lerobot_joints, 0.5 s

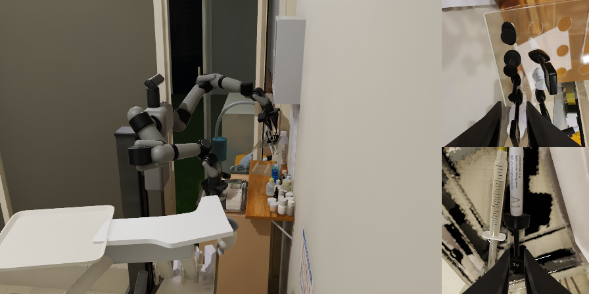R joints 50 107 75 -149 47 71 -59, 300 -249 5, -4 7 -100, 90 -42 -7, 13. L joints 38 154 84 -98 41 21 -71, 558 130 231, 33 -1 -94, -89 34 -31, 23. Camera 487 -1752 810, -10 93 -34, 99 10 0
{"right_j1.pos": 49.9, "right_j2.pos": 107.1, "right_j3.pos": 75.5, "right_j4.pos": -149.0, "right_j5.pos": 47.5, "right_j6.pos": 71.0, "right_j7.pos": -58.9, "right_grip.pos": 15, "left_j1.pos": 38.2, "left_j2.pos": 153.7, "left_j3.pos": 83.8, "left_j4.pos": -98.1, "left_j5.pos": 40.9, "left_j6.pos": 20.7, "left_j7.pos": -71.1, "left_grip.pos": 26}

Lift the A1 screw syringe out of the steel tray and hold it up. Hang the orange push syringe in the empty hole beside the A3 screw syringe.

{"right_j1.pos": 52.1, "right_j2.pos": 109.2, "right_j3.pos": 75.7, "right_j4.pos": -147.7, "right_j5.pos": 49.6, "right_j6.pos": 69.9, "right_j7.pos": -55.3, "right_grip.pos": 15, "left_j1.pos": 38.9, "left_j2.pos": 154.1, "left_j3.pos": 83.5, "left_j4.pos": -98.3, "left_j5.pos": 40.4, "left_j6.pos": 21.1, "left_j7.pos": -70.1, "left_grip.pos": 26}
